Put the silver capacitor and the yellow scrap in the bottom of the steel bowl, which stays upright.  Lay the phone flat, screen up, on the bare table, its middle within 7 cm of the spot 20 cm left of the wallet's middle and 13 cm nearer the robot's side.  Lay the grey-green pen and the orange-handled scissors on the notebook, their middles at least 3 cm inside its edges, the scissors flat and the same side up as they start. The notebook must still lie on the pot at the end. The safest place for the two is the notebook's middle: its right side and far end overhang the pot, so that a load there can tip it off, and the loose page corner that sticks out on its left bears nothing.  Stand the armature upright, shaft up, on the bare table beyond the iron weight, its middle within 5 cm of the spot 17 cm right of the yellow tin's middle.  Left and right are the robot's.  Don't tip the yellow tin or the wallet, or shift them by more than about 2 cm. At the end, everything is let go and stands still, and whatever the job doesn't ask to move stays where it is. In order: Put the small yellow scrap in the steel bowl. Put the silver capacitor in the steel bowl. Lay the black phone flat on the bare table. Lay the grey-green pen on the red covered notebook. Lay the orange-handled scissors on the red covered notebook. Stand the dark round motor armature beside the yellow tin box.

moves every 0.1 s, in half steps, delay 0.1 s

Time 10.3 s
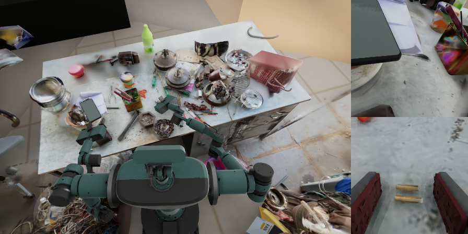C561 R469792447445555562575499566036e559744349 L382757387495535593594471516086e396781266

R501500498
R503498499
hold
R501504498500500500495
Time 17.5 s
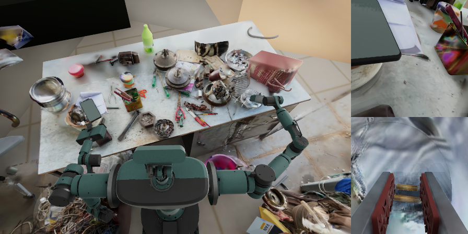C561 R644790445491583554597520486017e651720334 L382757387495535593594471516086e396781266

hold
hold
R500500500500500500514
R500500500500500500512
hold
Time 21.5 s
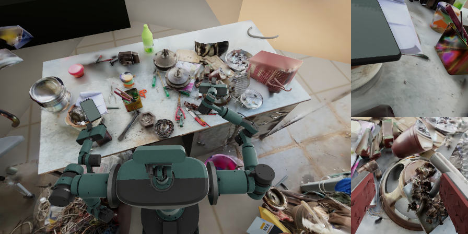C561 R561738443523559577597488481044e602734360 L382757387495535593594471516086e396781266

hold
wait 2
R496506502e498502499
R485522512497498498500e490500501
R473542523491496496500e478498505
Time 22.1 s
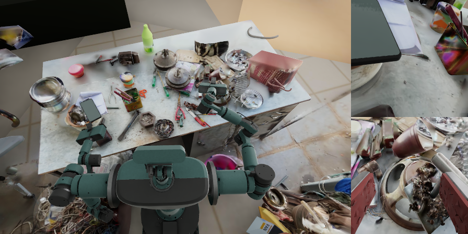C561 R561739444523560577597488481044e601734360 L382757387495535593594471516086e396781266

R463562531485496497500e467496507
R458576535483496496500e460494507
R457584536483496496500e452494507
R457590536483498496500e448492507
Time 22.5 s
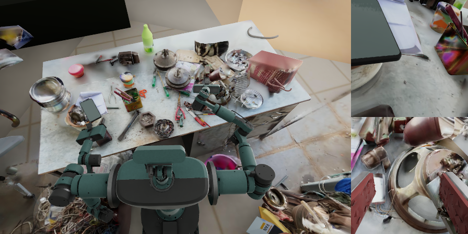C561 R554753450523567571597483485044e594733361 L382757387495535593594471516086e396781266

R464588534483500496500e443490506
R472582532485500497500e443490503
R481572528488502500500e448492499
R488562526493504500500e451492499
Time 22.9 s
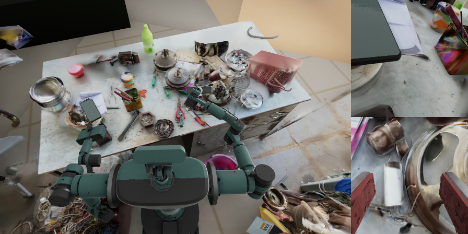C561 R547772458524574562597479487044e582731362 L382757387495535593594471516086e396781266

R493550522496504499500e456492498
R498536518496502499500e463492498
R500524512497502501500e471494497
R500512507e484496499
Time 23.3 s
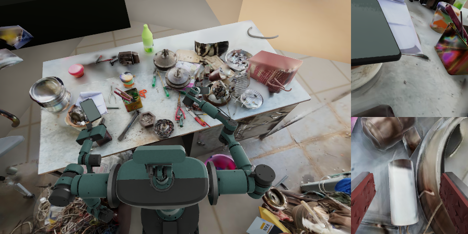C561 R546781462526577559597479486044e574730362 L382757387495535593594471516086e396781266

R499504502e493498500
hold
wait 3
R501508503507500500500
R501516503516500498500
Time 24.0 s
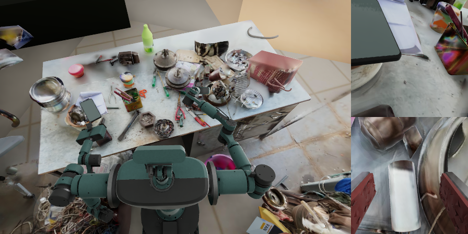C561 R546782463526576560597479485044e573730362 L382757387495535593594471516086e396781266

R502520501518500498500
R503524502518500498500
R499522502511500498500e493532481
R494522501e481524485
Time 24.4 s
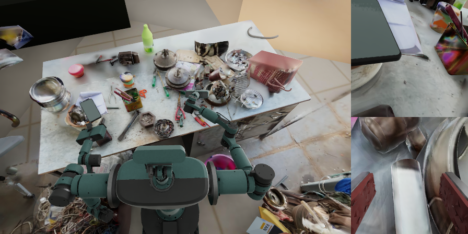C561 R546786463527568569596480482044e576736359 L382757387495535593594471516086e396781266

R490522501
R492522502
R494512501502500501460
R498502499502500501460
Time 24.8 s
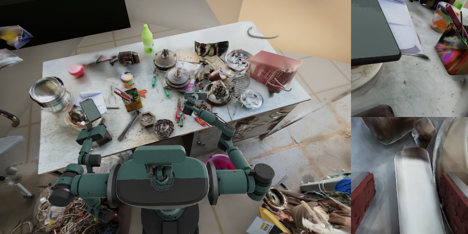C561 R545791464527567569596480482037e573739357 L382757387495535593594471516086e396781266

R500502500500500500471
R502502501500500500473
R500500500500500500473
R500500500500500500473
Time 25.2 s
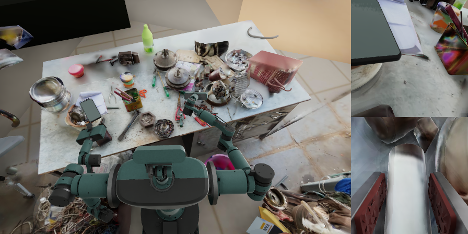C561 R544791464527567570596480482028e573739357 L382757387495535593594471516086e396781266

R500478500
R500456500
R500436500
R502426501e503484509
R502420501e501484510
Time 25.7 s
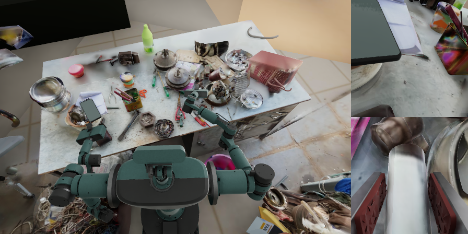C561 R544781463526567570596480482028e575736359 L382757387495535593594471516086e396781266

R503422499
R508418495503502502490
R514420493505504503490
R522424485506504506490
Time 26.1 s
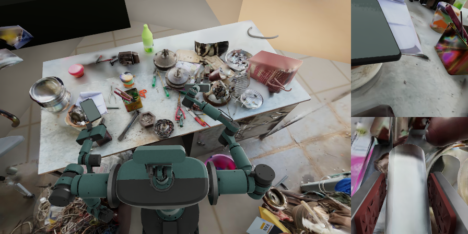C561 R545764463527566570596481481028e578733361 L382757387495535593594471516086e396781266

R529424481507504507490e524510499
R546424473511506509490e532526492
R555424464515510514490
R560426460517510514490
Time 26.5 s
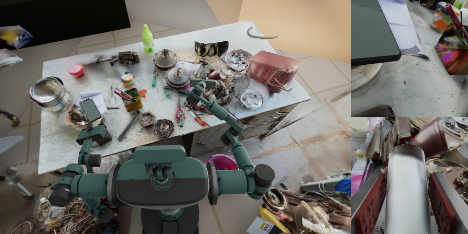C561 R553747458525563574597489476028e585734361 L382757387495535593594471516086e396781266

R569430457519510515490
R566432457518510516490
R570434455518510516490e529530481
R567436456517510514490e520530480
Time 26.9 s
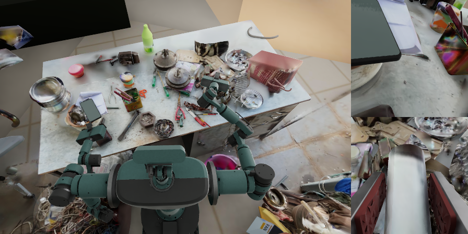C561 R567731448524555580595504468028e596738359 L382757387495535593594471516086e396781266

R562438457517510514490
R548452467514508512490
R536466478509506508490
R518484490504502505490
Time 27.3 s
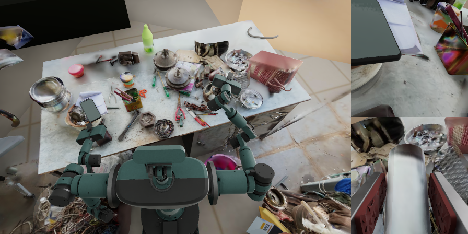C561 R579719440525548584591517463028e601742356 L382757387495535593594471516086e396781266

R504496498e492508497
Re489506498
hold
hold
